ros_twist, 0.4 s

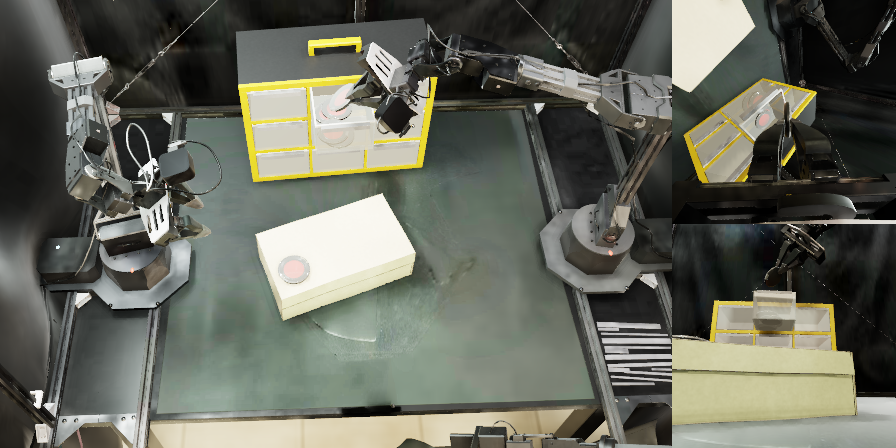R 132 32 358, 22 71 -67, 16 65 74, 11. L -58 303 268, 15 -69 -71, 97 23 -1, 61. Camera -747 101 1264, 56 -3 -83, -4 -100 0

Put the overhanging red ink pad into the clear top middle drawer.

right_twist: {linear: {x: 0.048, y: 0.008, z: -0.003}, angular: {x: -0.10, y: 0.06, z: 0.03}}
right_gripper: {position: 0.000}
left_twist: {linear: {x: 0.000, y: 0.000, z: 0.000}, angular: {x: 0.00, y: 0.00, z: 0.00}}
left_gripper: {position: 0.061}
